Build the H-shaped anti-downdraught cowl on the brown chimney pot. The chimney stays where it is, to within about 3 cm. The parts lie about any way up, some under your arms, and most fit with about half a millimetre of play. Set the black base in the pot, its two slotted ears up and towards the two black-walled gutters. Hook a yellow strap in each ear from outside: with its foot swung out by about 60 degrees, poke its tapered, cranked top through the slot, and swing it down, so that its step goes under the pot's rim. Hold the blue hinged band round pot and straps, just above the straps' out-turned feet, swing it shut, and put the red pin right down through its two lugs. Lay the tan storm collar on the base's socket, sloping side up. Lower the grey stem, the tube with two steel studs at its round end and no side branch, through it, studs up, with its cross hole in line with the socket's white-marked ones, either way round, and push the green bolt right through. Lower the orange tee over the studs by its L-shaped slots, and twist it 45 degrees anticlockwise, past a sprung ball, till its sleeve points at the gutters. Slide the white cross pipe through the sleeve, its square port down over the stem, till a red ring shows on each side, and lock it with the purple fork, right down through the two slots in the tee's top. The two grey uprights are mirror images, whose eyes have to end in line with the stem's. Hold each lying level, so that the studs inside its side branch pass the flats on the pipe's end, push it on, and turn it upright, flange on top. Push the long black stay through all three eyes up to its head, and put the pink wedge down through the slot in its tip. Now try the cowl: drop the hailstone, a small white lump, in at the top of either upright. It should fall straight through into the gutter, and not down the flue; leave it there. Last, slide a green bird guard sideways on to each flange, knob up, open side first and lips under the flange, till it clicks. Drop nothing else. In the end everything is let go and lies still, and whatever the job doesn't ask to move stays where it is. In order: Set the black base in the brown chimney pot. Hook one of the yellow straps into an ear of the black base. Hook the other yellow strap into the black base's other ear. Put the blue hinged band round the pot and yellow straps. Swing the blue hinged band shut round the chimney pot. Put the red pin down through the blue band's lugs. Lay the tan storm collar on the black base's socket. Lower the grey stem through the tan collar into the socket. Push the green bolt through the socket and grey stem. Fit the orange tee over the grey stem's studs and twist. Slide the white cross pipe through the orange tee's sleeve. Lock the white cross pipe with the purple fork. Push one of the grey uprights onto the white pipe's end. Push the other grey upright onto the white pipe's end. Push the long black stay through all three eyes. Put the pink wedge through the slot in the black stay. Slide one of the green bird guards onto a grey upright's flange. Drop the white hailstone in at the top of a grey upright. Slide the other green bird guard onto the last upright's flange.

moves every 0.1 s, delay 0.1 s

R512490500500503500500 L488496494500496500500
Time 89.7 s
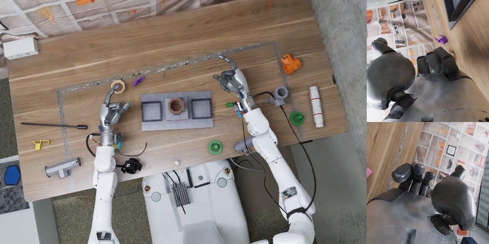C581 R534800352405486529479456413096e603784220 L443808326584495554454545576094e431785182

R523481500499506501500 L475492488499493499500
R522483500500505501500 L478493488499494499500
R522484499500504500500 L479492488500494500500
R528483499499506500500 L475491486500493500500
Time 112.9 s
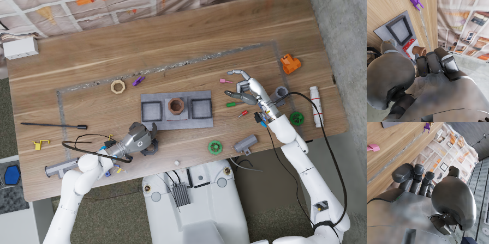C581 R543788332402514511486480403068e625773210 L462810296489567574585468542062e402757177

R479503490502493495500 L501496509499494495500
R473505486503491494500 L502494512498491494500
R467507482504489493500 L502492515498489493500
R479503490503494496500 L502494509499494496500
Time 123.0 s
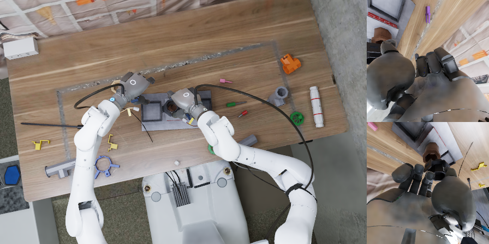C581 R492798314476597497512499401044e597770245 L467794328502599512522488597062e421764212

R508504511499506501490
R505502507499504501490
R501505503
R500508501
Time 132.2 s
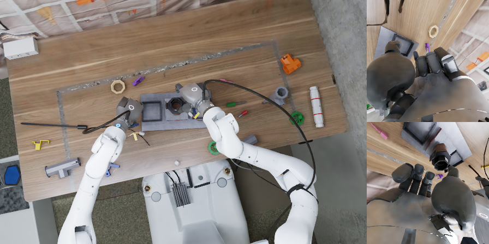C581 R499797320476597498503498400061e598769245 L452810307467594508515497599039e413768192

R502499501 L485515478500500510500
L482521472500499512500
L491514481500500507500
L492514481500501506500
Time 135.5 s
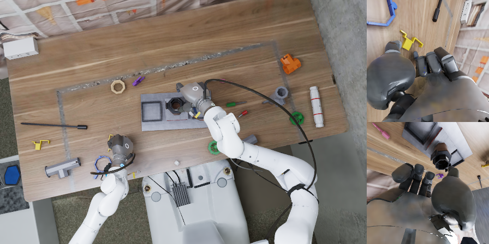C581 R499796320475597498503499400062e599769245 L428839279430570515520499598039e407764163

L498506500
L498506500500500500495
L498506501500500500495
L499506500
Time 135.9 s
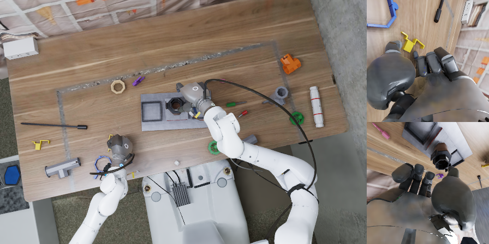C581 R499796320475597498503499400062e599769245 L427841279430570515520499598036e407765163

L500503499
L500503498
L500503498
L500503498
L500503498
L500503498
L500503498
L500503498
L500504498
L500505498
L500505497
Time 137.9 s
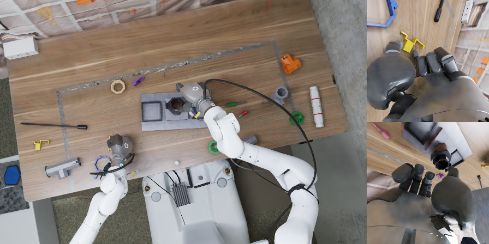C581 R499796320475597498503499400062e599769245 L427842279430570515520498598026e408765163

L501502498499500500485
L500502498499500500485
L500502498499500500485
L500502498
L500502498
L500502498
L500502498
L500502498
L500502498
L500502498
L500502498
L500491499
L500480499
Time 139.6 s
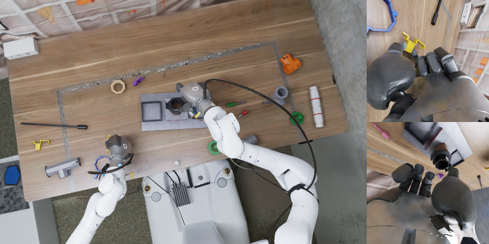C581 R499796320475597498503499400062e599769245 L426835277430570513520501598017e405761163

L501494504
L501494505
L500494505
L500494505
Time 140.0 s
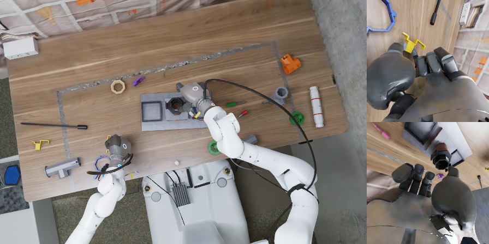C581 R499796320475597498503499400062e599769245 L427835277430570514520500598017e405761162

L500495504
L500495504
L500495504
L500496503
L500497503
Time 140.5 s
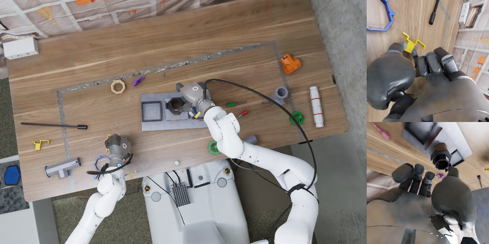C581 R499796320475597498503499400062e599769245 L427834278430570514520500598017e405761163

L500497502
L500497502
L500497502
L500498502
L500498502
L500498502
L500498502
L500498502
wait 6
L506500498498502495490
L511499496496504490490
L510497495495505487490
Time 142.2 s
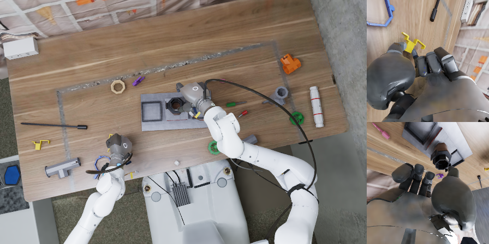C581 R499796320475597498503499400062e599769245 L430833278435575515522500598017e404759163

L510497495494505485490
L510497495495505484490
L510497495496504484490
L510498494496503483490
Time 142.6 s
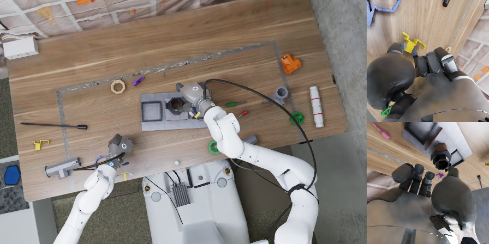C581 R499796320475597498503499400062e599769245 L437832276456589513530501595017e401754163

L510500493496502482490e502504497
L509500494497500482490e504509496
L511500494498499481490
L511500494498499481490
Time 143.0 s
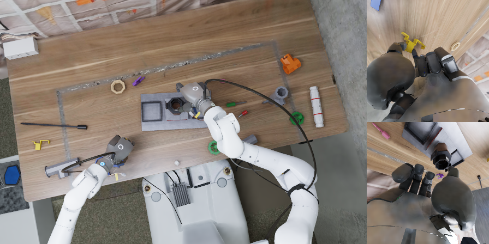C581 R499796320475597498503499400062e599769245 L443831273482598510533497595017e402754162

L512502493498498482490
L512502494499497482490
L514503492499496481490
L514504491499495481490
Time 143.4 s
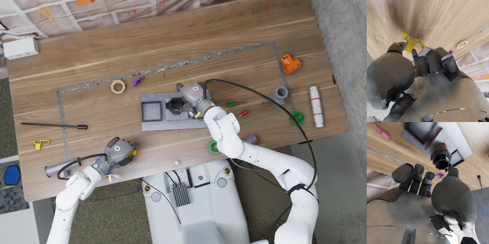C581 R499796320475597498503499400062e599769245 L449829272509599509528489595017e403757161

L514504491499494481490
L514504491499493481490
L514504491500493482490
L515504490500492483490
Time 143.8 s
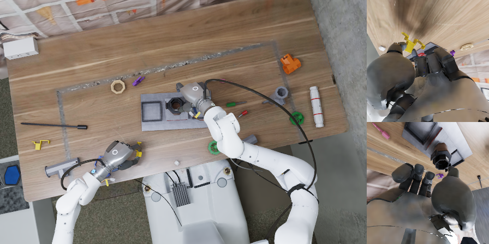C581 R499796320475597498503499400062e599769245 L455829269534593511516482597017e407762158

L516503491501491482490
L516503491501490483490
L515503491501490483490
L515503491501489484490
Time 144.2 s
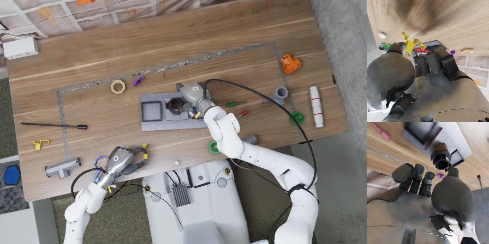C581 R499796320475597498503499400062e599769245 L462828267554582519499478597017e412768152

L515503492502488484490
L515506492502489486490
L513510492501491489490
L508509494500494494490
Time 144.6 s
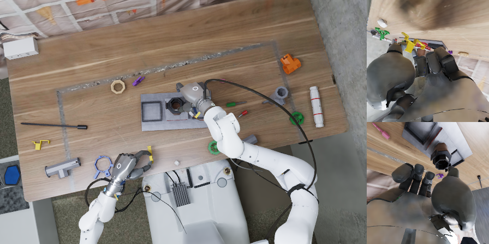C581 R499796320475597498503499400062e599769245 L467829265566568532479476595017e420774146

L503509496499498497490
L500509499
L500510500
L501510499
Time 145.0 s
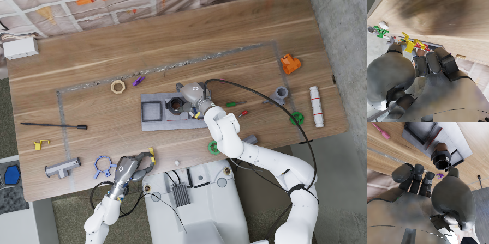C581 R499796320475597498503499400062e599769245 L468832264568565534475477594017e423777145

L501509499
L500508499
L500505499
L501503499
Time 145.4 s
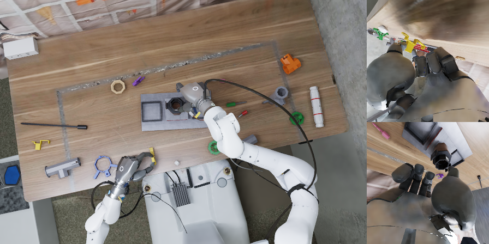C581 R499796320475597498503499400062e599769245 L468834264568565534475477594017e424778147

L501502499
L501502499
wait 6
L500502500
L500505499
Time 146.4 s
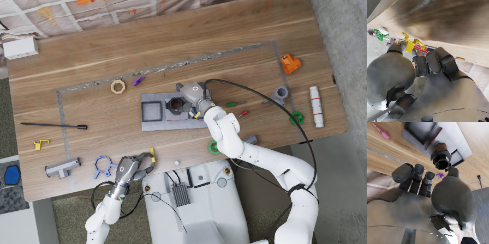C581 R499796320475597498503499400062e599769245 L469835264568565534475478594017e424778147

L499506499499500501490
L499506500
L499504500
L500502500
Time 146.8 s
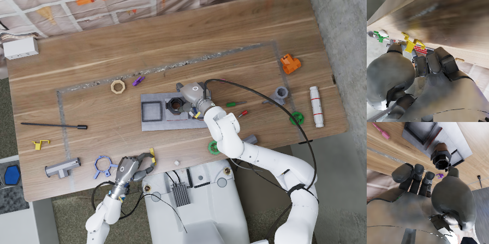C581 R499796320475597498503499400062e599769245 L469837264567566533475478594017e424778147

hold
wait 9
L500501500500500500514
L500501501
L500501501500499500505
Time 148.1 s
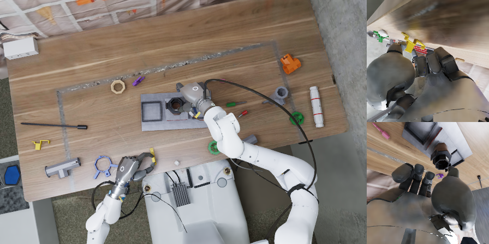C581 R499796320475597498503499400062e599769245 L469837264567566533475478594021e424779148

L500497503
L500495503501500499505
L499495503501500499508
L499496502501500499511
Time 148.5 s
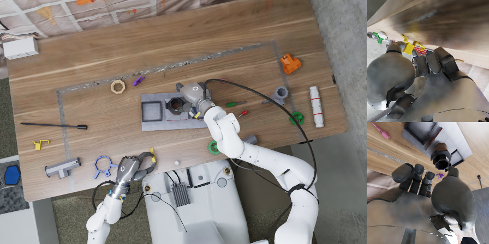C581 R499796320475597498503499400062e599769245 L469838264567566533475478594025e425779148

L499497501500500500508
L500496501
L500495501
L499496501
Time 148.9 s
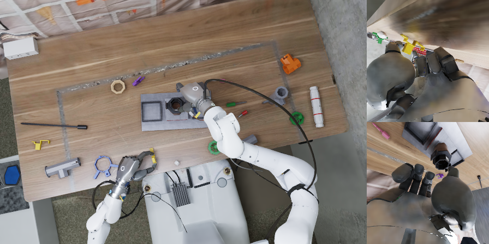C581 R499796320475597498503499400062e599769245 L469838264567567533475479594034e425779148

L498496501
L498496501
L498496501
L499496501
L499496501
L499497501
L499498500
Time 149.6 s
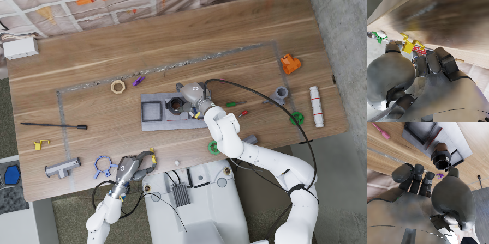C581 R499796320475597498503499400062e600769245 L469837264567567533475478594034e424778147

L499498500
L499498501
L499498501
L499498501
L499498501
L500498501
L500498501
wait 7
R512503498504495499500 L497491494
R524506497507491497500 L493483488
R535510495509490496500 L491476482
R535510494510489496500 L491473480
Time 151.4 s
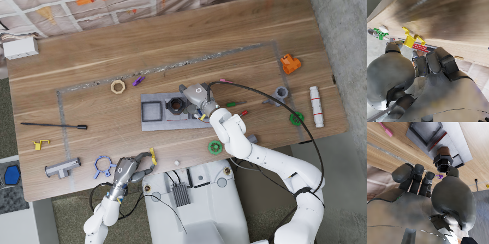C581 R504798319477597503512505401062e606768241 L467832262567566534474478594034e422776144

R525508494507492496500 L494481485
R521508494506493496500 L502483503501502500500
R518506493507490497500 L507480519501503499500
R519508493506491496500 L508478524502503499500
